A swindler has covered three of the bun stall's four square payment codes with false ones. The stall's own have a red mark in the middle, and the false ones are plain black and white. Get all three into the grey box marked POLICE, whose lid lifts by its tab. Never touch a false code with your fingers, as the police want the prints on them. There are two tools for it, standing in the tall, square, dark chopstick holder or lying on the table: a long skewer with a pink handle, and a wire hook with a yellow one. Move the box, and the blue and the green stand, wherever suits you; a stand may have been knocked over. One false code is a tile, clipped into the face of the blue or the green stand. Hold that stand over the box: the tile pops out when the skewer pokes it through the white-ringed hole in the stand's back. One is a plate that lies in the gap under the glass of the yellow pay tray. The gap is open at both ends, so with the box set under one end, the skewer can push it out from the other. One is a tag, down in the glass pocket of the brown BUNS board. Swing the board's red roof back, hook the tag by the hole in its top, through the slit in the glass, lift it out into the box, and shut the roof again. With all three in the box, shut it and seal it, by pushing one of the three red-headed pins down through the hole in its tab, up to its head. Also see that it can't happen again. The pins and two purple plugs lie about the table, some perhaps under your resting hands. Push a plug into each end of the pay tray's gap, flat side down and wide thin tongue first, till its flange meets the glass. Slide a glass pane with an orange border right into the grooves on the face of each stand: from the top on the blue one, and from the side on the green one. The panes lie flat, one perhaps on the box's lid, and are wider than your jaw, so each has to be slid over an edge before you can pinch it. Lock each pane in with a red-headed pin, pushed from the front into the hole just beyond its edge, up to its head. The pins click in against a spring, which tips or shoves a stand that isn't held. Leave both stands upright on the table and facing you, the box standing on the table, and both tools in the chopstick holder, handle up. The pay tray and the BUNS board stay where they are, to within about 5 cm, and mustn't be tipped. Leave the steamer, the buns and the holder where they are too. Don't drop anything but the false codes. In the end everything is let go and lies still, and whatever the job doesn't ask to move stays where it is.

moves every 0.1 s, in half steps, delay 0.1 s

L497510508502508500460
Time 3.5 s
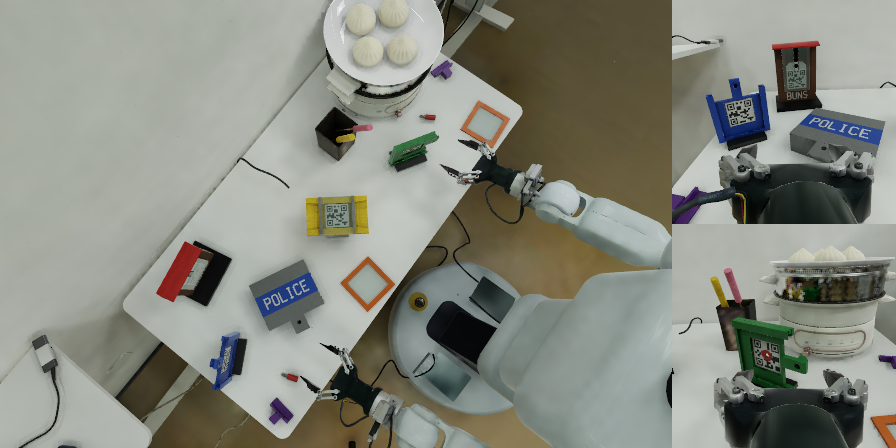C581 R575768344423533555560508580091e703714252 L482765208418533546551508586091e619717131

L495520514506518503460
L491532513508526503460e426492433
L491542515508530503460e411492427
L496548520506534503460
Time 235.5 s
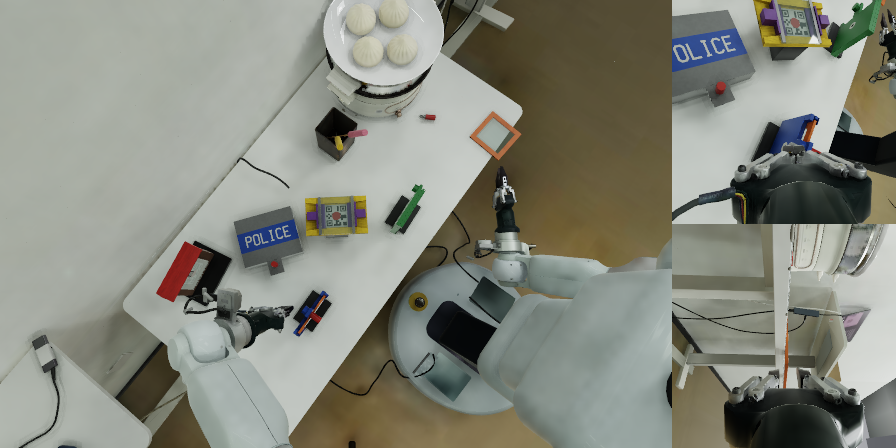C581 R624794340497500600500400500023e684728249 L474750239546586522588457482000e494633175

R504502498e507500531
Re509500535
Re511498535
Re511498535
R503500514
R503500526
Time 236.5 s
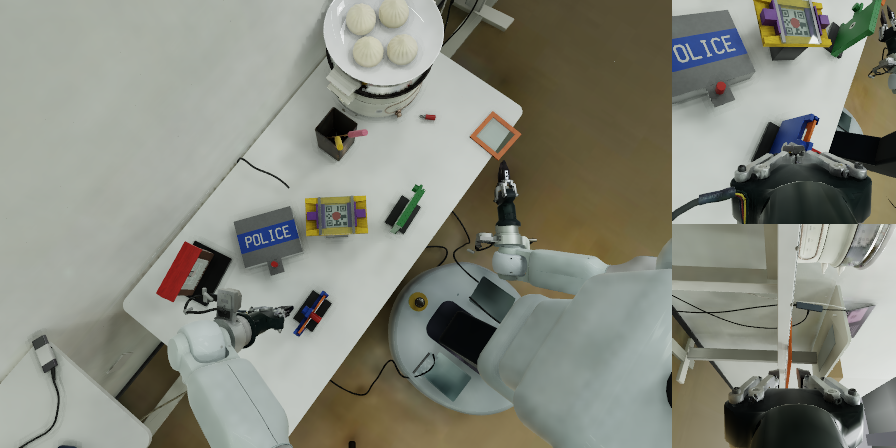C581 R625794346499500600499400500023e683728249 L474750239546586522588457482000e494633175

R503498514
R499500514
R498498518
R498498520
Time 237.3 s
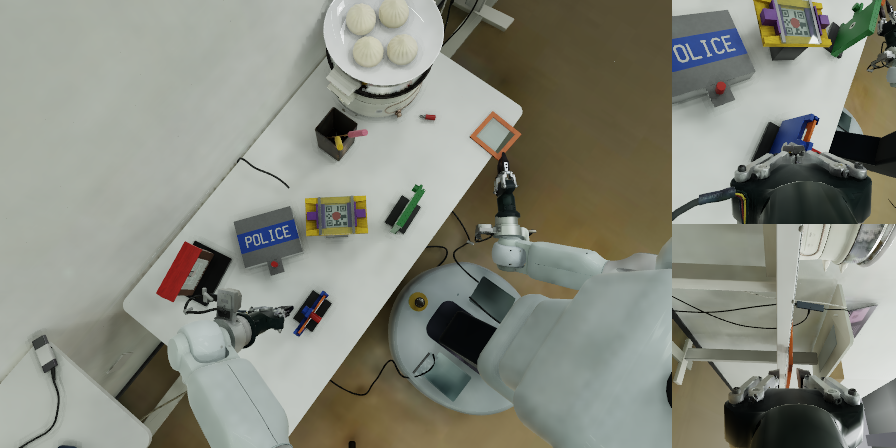C581 R625794352499500600499400500023e682729250 L474750239546586522588457482000e494633175

R500500500500500502477
R498498498500500502486
hold
hold
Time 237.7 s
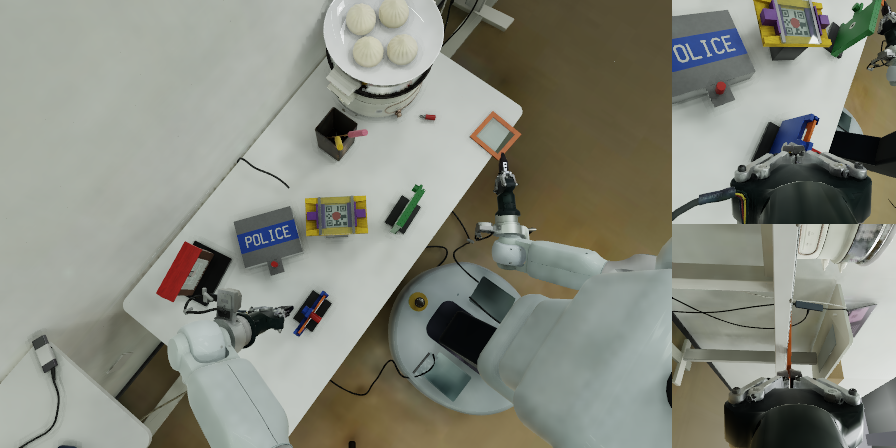C581 R625794353499500600500400500005e682729249 L474750239546586522588457482000e494633174

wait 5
R500484500 L513502509504502500500
R500464500 L526502519510504499500
R500444500498496500497 L547502531516508498500
R502434498496494502497 L555504535518508496500
R507444489487488505497 L561504538516508496500
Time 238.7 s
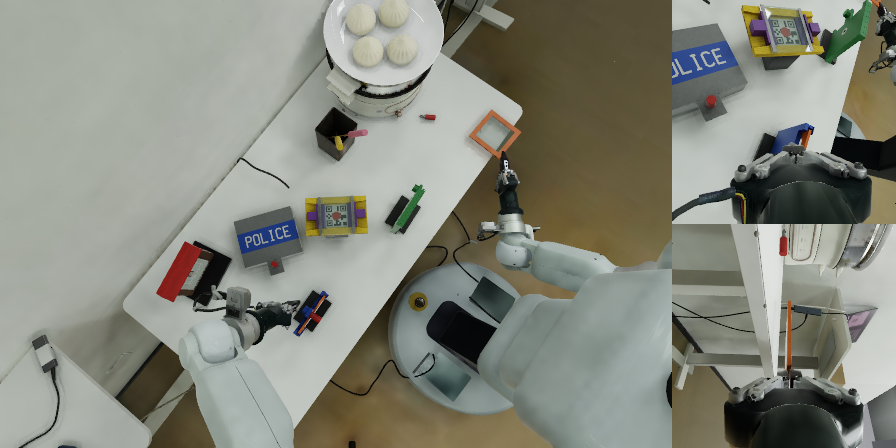C581 R624788352496504600500400504005e686725244 L479751243547584527588459476000e493633172

R504454484481480506497 L559508538514506497500
R498454484479472506497 L563510538513506495500
R494454483477470508497 L563512536511504495500e495522487
R494454481477472508497e581414510 L559514536508504497500e495524487
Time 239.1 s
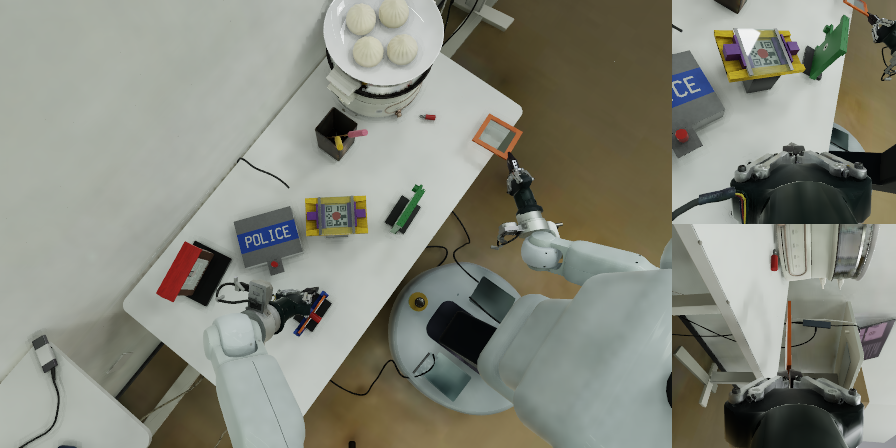C581 R624781348482519596504402521005e702713243 L490752251550580533586460468000e493634170

R496452484479472508497e570412503 L559514538508504497500
R501452486479474506497 L559516538508504497500
R499456486479472506497 L561518536508504497500
R491454485479470506497 L559518536508504499500
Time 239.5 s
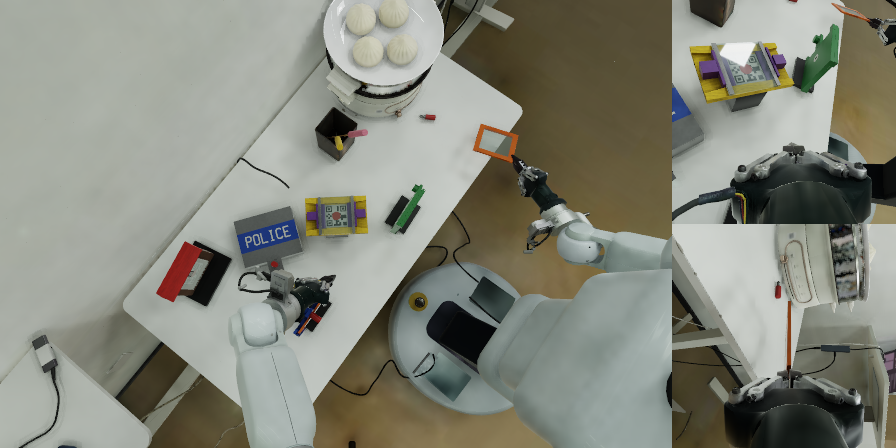C581 R622773343459536584505409542005e718692248 L502756259551577537585461464000e492639170

R493456485480470504497e546402541 L559518536508504499500
R487454487482468504497e538404542 L559518538508504497500e495532508
R489456489482470502497 L559520536506504497500e495536510
R483458492482468500497 L557520536506504497500
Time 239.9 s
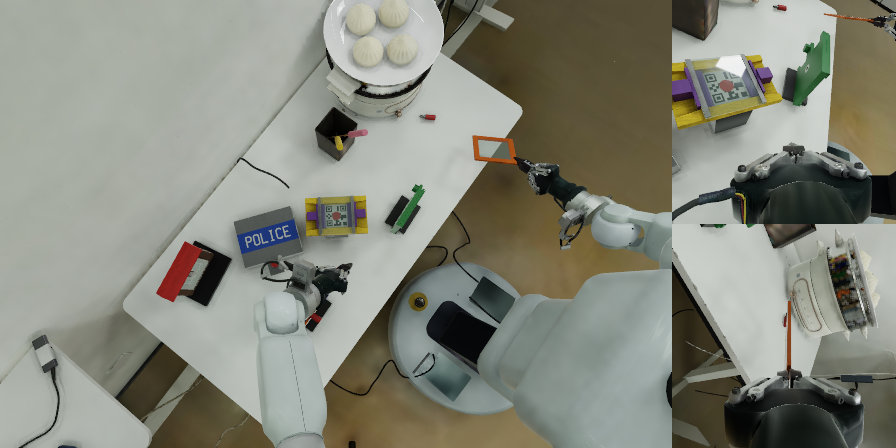C581 R620766338441548565498418557005e726674257 L512760267553575541584463460000e492644173

R474460496482468500497 L557520536506504497500
R465466505482468500497 L557520538506504497500
R459472510482468500497 L557522536506504499500
R456480520484466498497 L557522536506504499500e500536518
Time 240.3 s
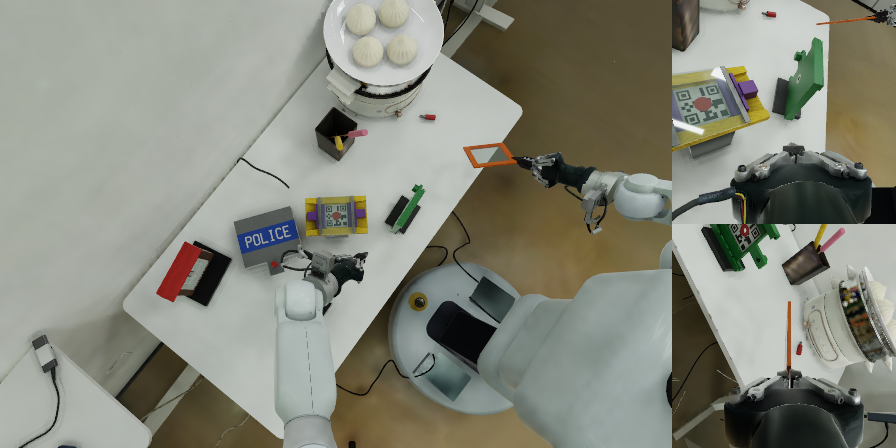C581 R615761336430555545486428568005e728662268 L521764274554573542582464456000e492648177

R457490526484466496497 L557522536506504497500e500540516
R453496528484468494497 L553526535506502497500
R449498527483468492497 L545530534506502499500
R446498523483468492497 L524520520
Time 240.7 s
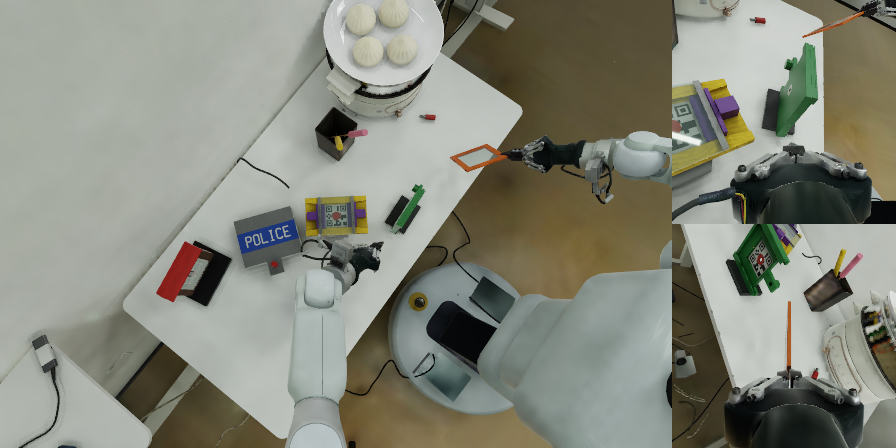C581 R607761338424563518468440573005e724658285 L532769281556570544581465453000e492655181

R441498525485468493497 L507506507
R442504519483470490497 L496500504
R440506518483470488497 L498498502
R439508512483470486497
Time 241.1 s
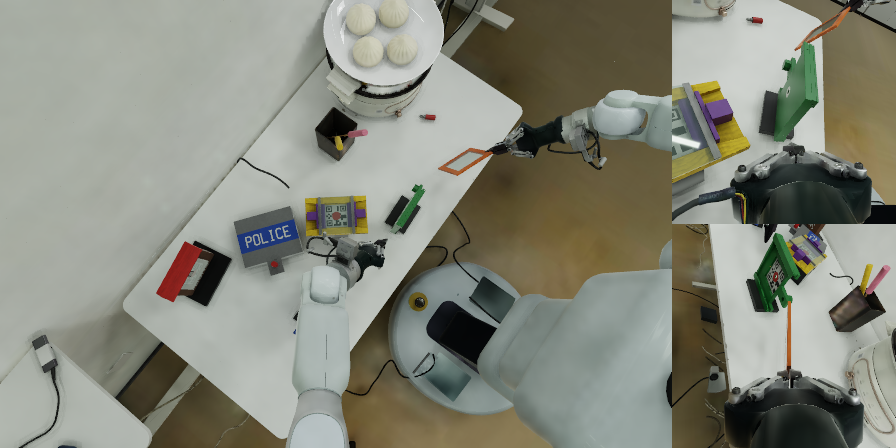C581 R598762340428569491448455572005e713657307 L534771282556570544581465452000e492657183

R441510508483472484497
R441512504482474482497
R441516504480474480497
R447518503482476480497
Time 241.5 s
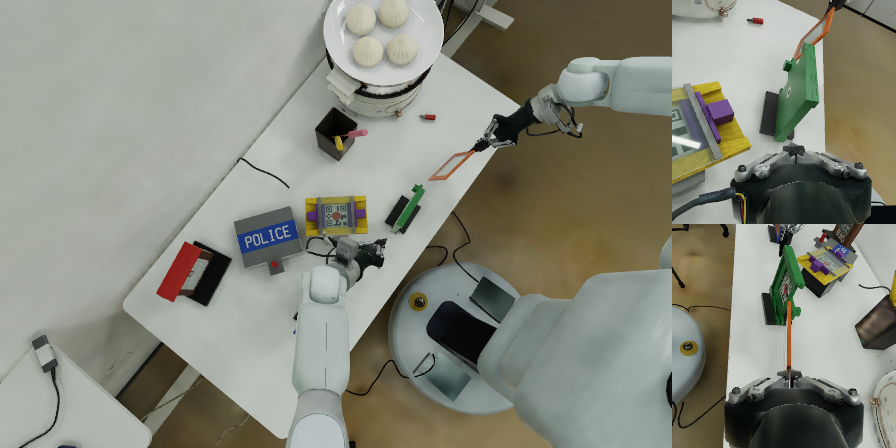C581 R587764340439573467431473567004e693651328 L534771283556570545581465452000e492657183

R457518504486480483497
R468516501489484485497
R480512504495490491497
R480508502494492495497
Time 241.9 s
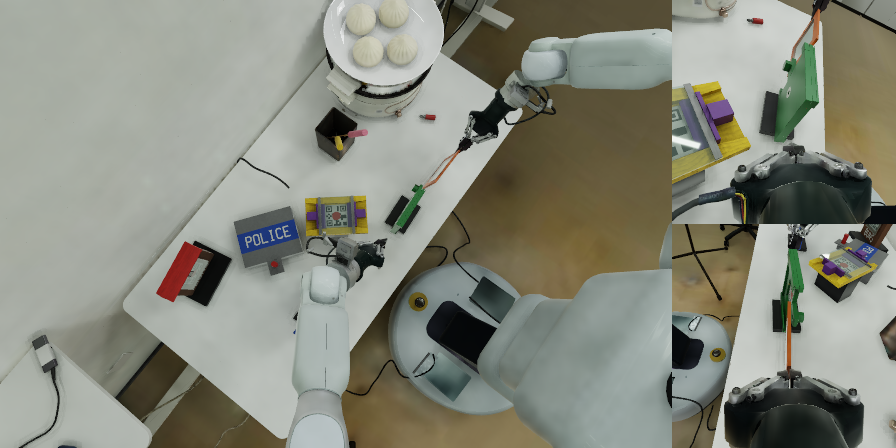C581 R580767340453574453421488560004e670648340 L534771283556570545581465452000e492657183

R482506502495494493497
R478504502495494493497
R478502502494494495497
R480506504496492496497
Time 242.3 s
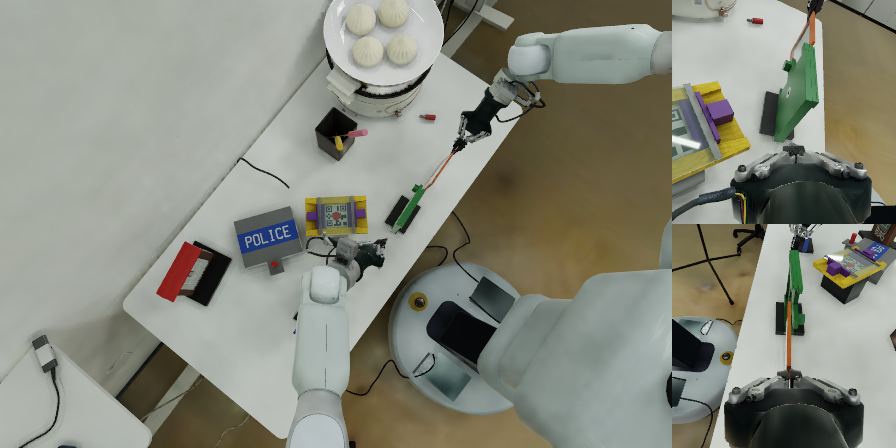C581 R578768339458574447418495557005e661648342 L534771283556570545581465452000e492657183

R480504502494492495497
R480502502496494496497
R485502505e488514503
R490500503e502510500
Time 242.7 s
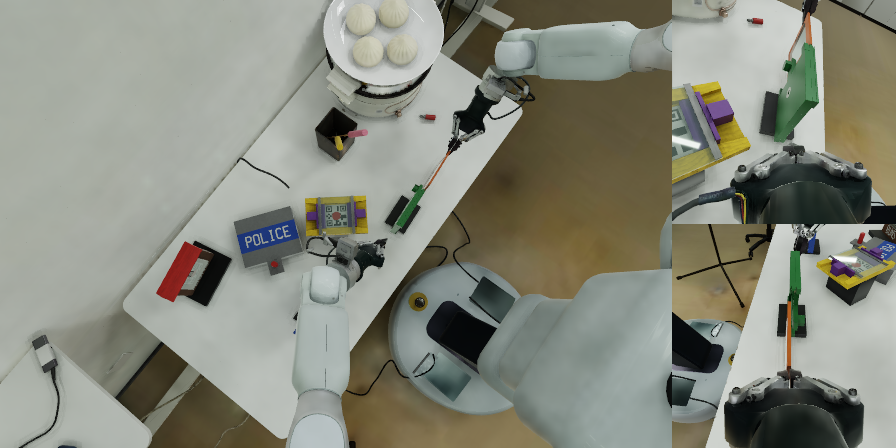C581 R575769339463573442415500553005e654650344 L534771283556570545581465452000e492657183

R494500503
R497500506
R495498506
R495498506
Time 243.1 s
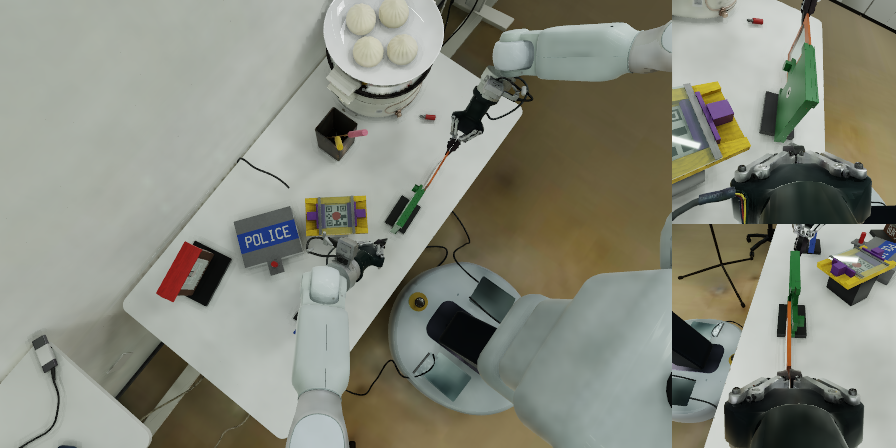C581 R575769339464573442415500553005e654651344 L534771283556570545581465452000e492657183

R496498504
R496498502
hold
hold
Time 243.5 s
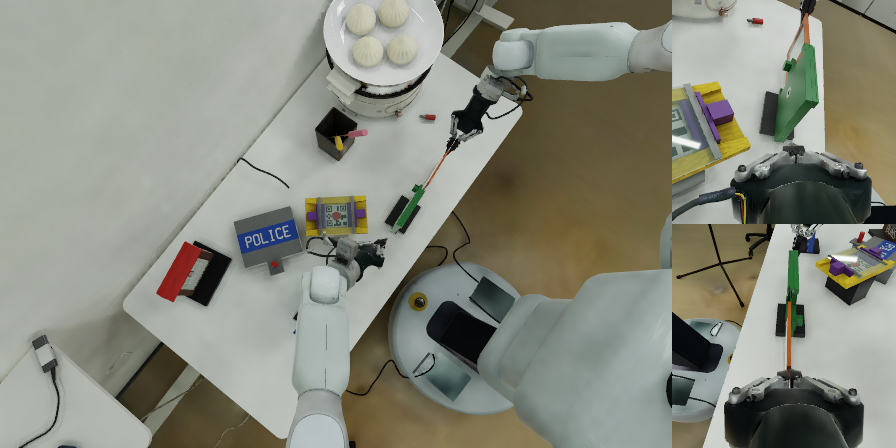C581 R575769339463573443416500554005e654651344 L534771283556570545581465452000e492657183

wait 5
R498500496498502500497 L505506507
R495500491 L511510513
R493498489 L517514516
R495498489498502500497 L515516515
R495498491 L513514511
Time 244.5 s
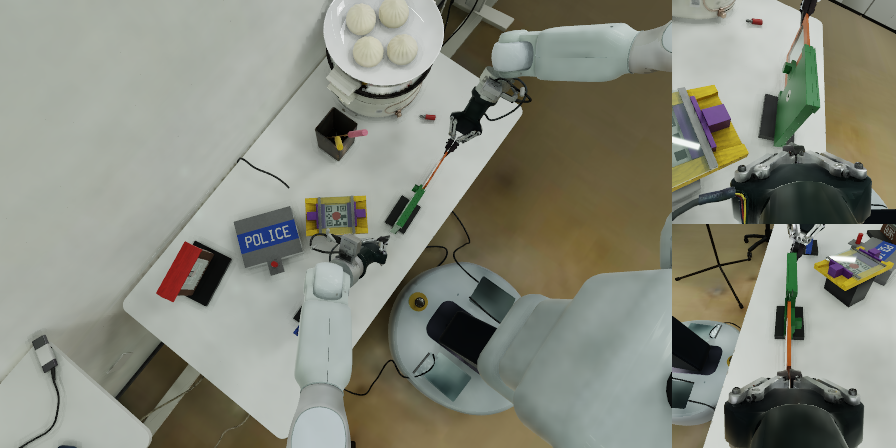C581 R574769338463573442416500554005e654651344 L536772285556570545581466452000e492659185

R496500496 L511510511
L507508511
L507510511
L505508507
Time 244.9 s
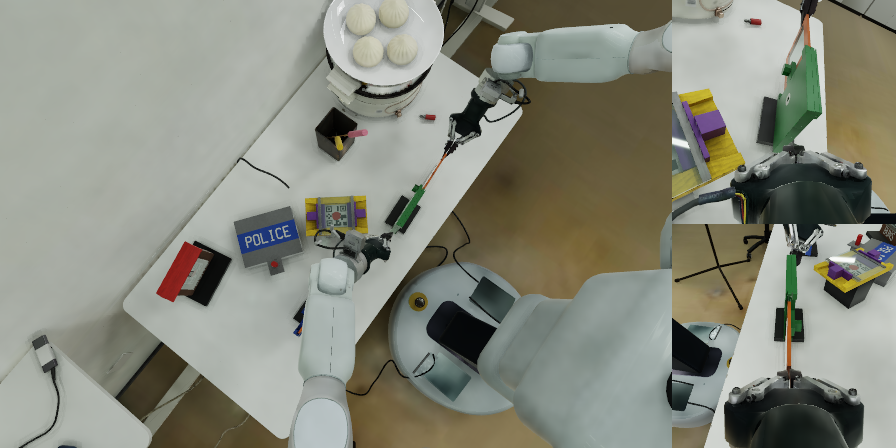C581 R573769337463573442416500555005e654651344 L538774287556569545581466452000e493660188

L507506507
L505504509
L504504504
Re506508499
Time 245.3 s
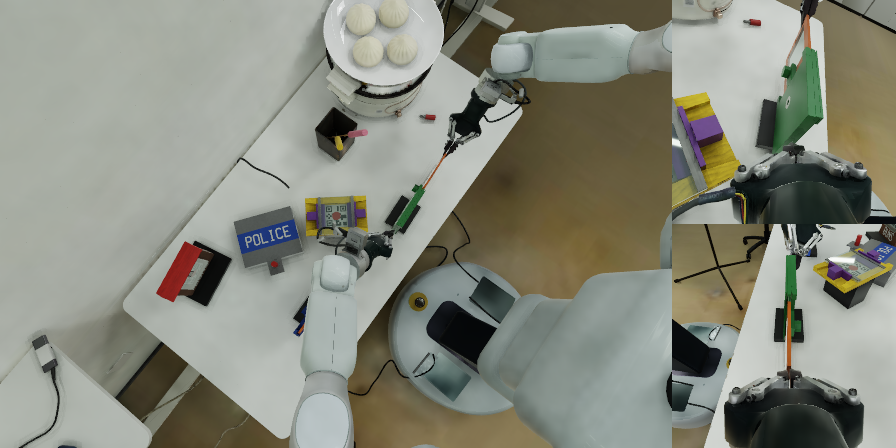C581 R573769337462573442416500555005e654651344 L540775289556569545581466452000e493661189

Re506508499
hold
R504500500
hold
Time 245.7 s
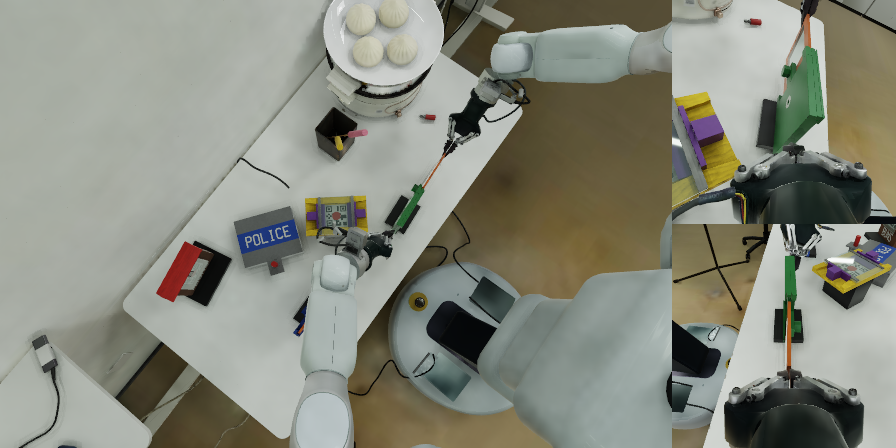C581 R573769337462572442417500555005e655651344 L539775289556570545581465452000e493661190

hold
hold
hold
hold
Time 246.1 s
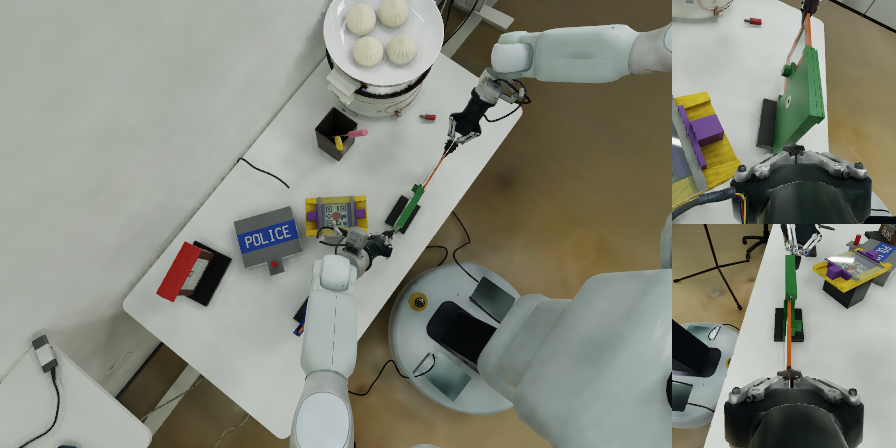C581 R573769338462573443417500555005e655651344 L539775289556570545581465452000e493661190

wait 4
R498500498498498500497
R494502495
R488502495
R487498491
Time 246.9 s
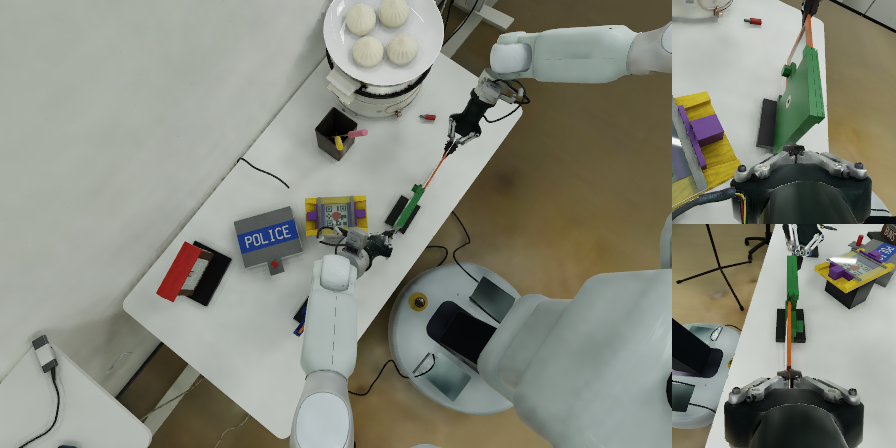C581 R572769337463572442416501554005e654652344 L539775289556570545581465452000e493661190

R487498487500498502497
R489498487
R489498487
R489498487
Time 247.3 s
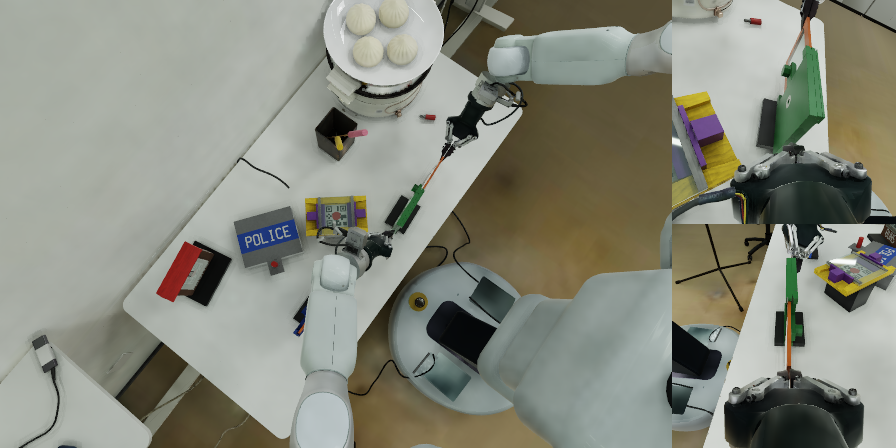C581 R571769335463572442416500554005e654652344 L539775289556570545581465452000e493661190

R489498485
R487498485
R500500500
R500500500
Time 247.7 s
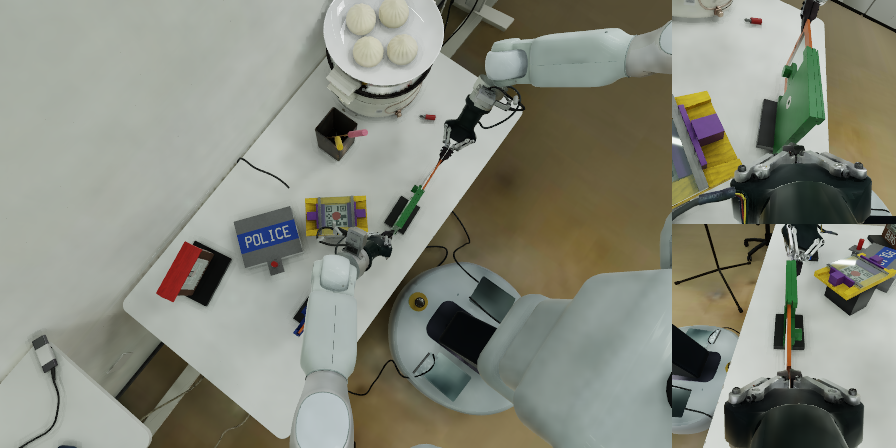C581 R570769333463572441416500554005e654652344 L539775289556570545581465452000e493661190

hold
R498500496
hold
hold
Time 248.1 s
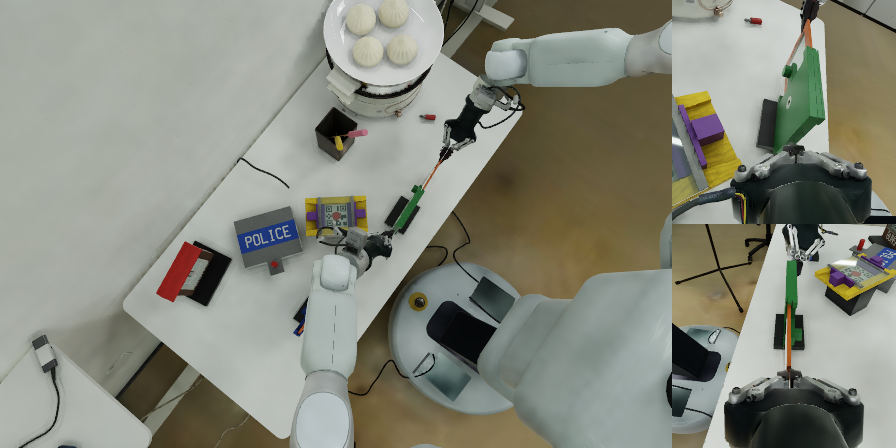C581 R570769333463572441416500554005e653652344 L539775289556570545581465452000e493661190

R496500496
R493500489
R491500485
R493498489
R493498489
R491498487
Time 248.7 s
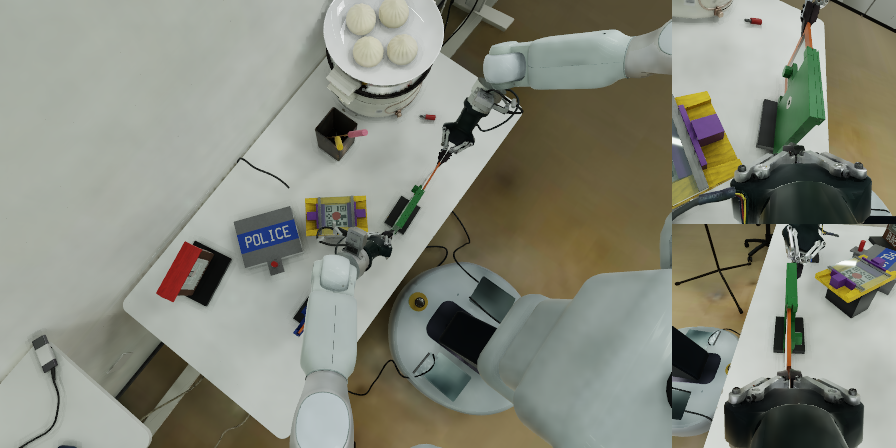C581 R568769331463572441416500554005e653652344 L539775289556570545581465452000e493661190

R489498485
R489498487
R491498489
R491498489
